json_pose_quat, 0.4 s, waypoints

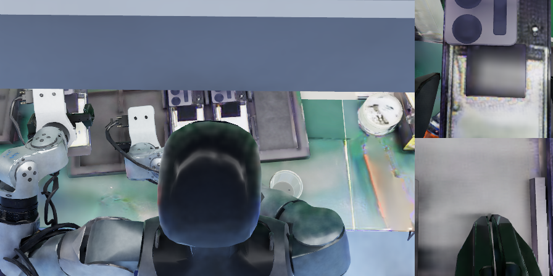R 261 145 26, 56 5 -83, 12 -99 1, 1. L 270 286 161, 73 9 -67, 12 -99 1, 77. Camera -97 8 1044, 34 1 -94, 4 -100 0
{"right": {"position": [0.261, 0.145, 0.026], "rotation": [0.011, -0.954, -0.058, -0.293], "gripper": 0.001}, "left": {"position": [0.270, 0.286, 0.161], "rotation": [0.023, -0.913, -0.058, -0.404], "gripper": 0.077}}

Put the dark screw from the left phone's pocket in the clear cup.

{"right": {"position": [0.237, 0.147, 0.064], "rotation": [0.015, -0.954, -0.063, -0.293], "gripper": 0.000}, "left": {"rotation": [0.023, -0.913, -0.059, -0.404], "gripper": 0.066}}
